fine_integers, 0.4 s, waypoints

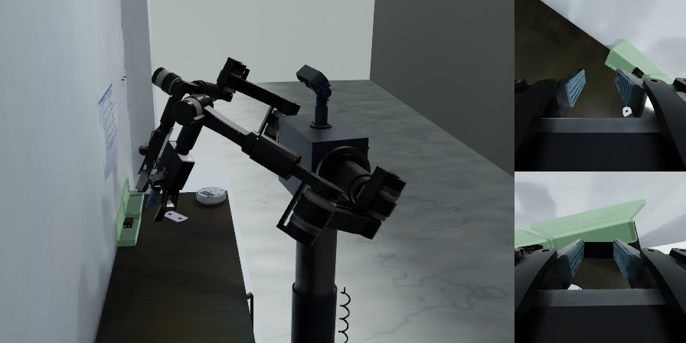R 596 -183 81, 37 -16 -91, -40 -92 0, 43. L 596 154 127, 35 -28 -89, 24 -89 38, 47. Base. Head 0 40. Camera 750 1683 793, -26 -90 -34, -96 28 0
59554,-18266,8128,29326,-6039,6227,4349,59643,15417,12671,27281,4366,4467,4730,0,0,0,0,6970

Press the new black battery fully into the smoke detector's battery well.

52393,-16301,8810,30919,656,6536,3844,59642,15426,12671,27287,4341,4484,4930,-5,-4,-2,0,6956
